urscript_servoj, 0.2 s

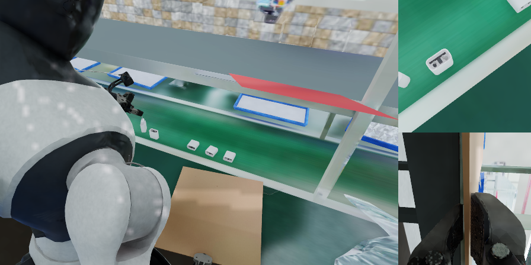R joints -123 -54 71 -76 -159 57 -11, 188 -242 8, 86 51 -9, 8 5 100, 4. L joints 109 -80 -123 -134 50 -28 -60, 359 346 245, 80 -22 -56, -26 -97 1, 120. Camera -59 -474 821, 54 55 -64, 72 -70 0
servoj([-2.1461, -0.9490, 1.2391, -1.3306, -2.7730, 1.0007, -0.1877]) # right
rq_move(246) # right
servoj([1.9059, -1.3888, -2.1382, -2.3360, 0.8813, -0.4918, -1.0428]) # left
rq_move(0) # left

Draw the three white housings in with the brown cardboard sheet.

servoj([-2.1532, -0.9522, 1.2456, -1.3318, -2.7809, 0.9926, -0.1738]) # right
rq_move(255) # right
